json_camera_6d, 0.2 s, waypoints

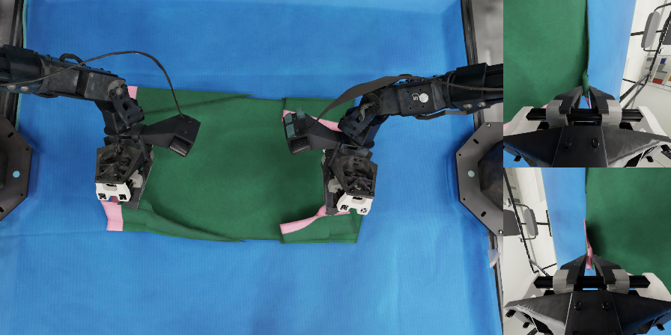R 131 66 742, -24 76 61, -3 -63 77, 10. L -193 53 741, 4 80 59, -8 59 -80, 11. Camera 792, 3 -22 -98
{"right": {"position": [0.131, 0.066, 0.742], "rotation": [-0.970, -0.169, -0.173, -0.028, -0.632, 0.774], "gripper": 0.010}, "left": {"position": [-0.193, 0.053, 0.741], "rotation": [0.996, 0.014, -0.085, -0.077, 0.594, -0.801], "gripper": 0.011}}

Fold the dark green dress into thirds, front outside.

{"right": {"position": [0.137, 0.070, 0.744], "rotation": [-0.975, -0.158, -0.157, -0.025, -0.622, 0.783], "gripper": 0.000}, "left": {"position": [-0.193, 0.053, 0.740], "rotation": [0.997, 0.003, -0.082, -0.068, 0.584, -0.809], "gripper": 0.000}}
